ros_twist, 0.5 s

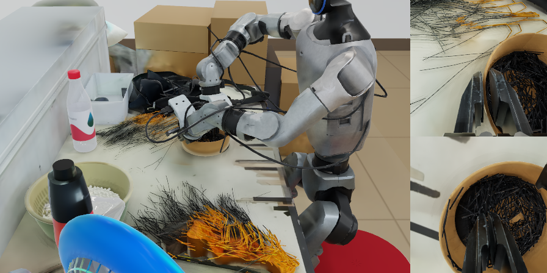R 243 -121 41, -8 29 -95, 97 25 -1, 1. L 335 -114 40, 24 -74 -62, -90 -41 14, 6. Camera 367 914 612, -8 -87 -49, -100 9 0

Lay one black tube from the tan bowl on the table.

right_twist: {linear: {x: -0.002, y: 0.000, z: 0.008}, angular: {x: 0.00, y: 0.00, z: 0.00}}
right_gripper: {position: 0.000}
left_twist: {linear: {x: 0.000, y: 0.000, z: 0.000}, angular: {x: 0.00, y: 0.00, z: 0.00}}
left_gripper: {position: 0.004}
